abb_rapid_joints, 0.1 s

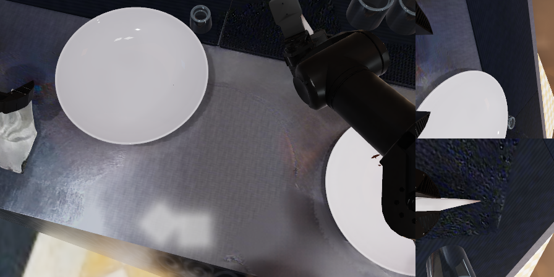R joints -111 -9 133 -63 -121 33 -27, 710 -109 34, 71 -9 -70, 37 -80 47, 16. L joints -6 45 33 -127 14 80 -56, 471 437 112, 75 -32 -58, -38 -92 1, 94. Camera 154 0 872, 32 7 -94, 21 -98 0
T_ROB_R: MoveAbsJ [-111.1,-9.1,132.5,-63.0,-121.1,32.9,-27.4], vmax, fine, tool0;
T_ROB_R: g_MoveTo 16.2;
T_ROB_L: MoveAbsJ [-6.1,45.3,32.7,-126.7,14.4,80.2,-55.9], vmax, fine, tool0;
T_ROB_L: g_MoveTo 94.4;

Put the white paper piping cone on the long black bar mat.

T_ROB_R: MoveAbsJ [-110.7,-8.9,132.5,-62.8,-120.9,32.6,-27.3], vmax, fine, tool0;
T_ROB_R: g_MoveTo 13.6;
